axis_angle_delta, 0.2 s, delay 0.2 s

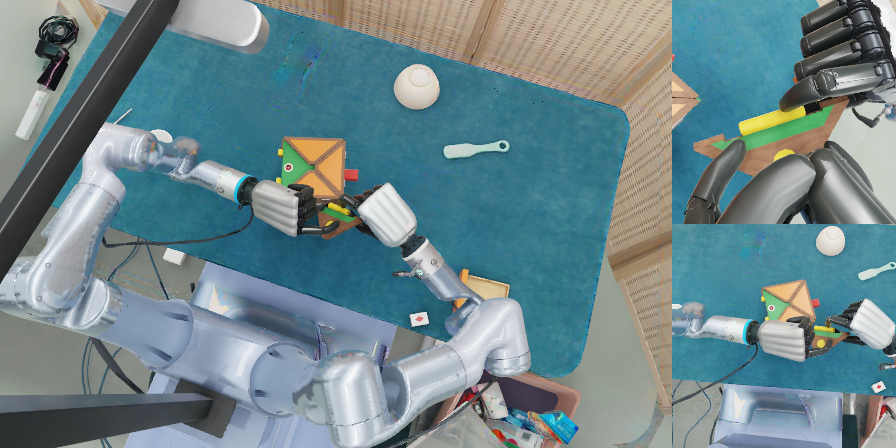R 327 -96 251, -17 85 -50, 33 52 79, 9, tips -17 93 108, -40 103 141, -39 76 93, -50 75 74, -64 75 60. L 302 -70 261, 23 -73 -64, -50 -65 57, 56, tips 14 86 131, 34 130 151, 30 72 85, 43 78 70, 57 75 56. Camera 7 -193 1224, 28 10 -95, 34 -94 0

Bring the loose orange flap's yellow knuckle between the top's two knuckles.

right position: 2.2 1.7 0.5; rotation: -0.85 -0.42 -0.31 11.0; gripper: 0.0; index: 0.0 0.0 0.0
left position: 0.3 5.8 1.9; rotation: 0.34 0.48 0.81 7.4; gripper: 6.2; thumb: 0.0 0.0 0.0; ring: 0.0 0.0 0.0
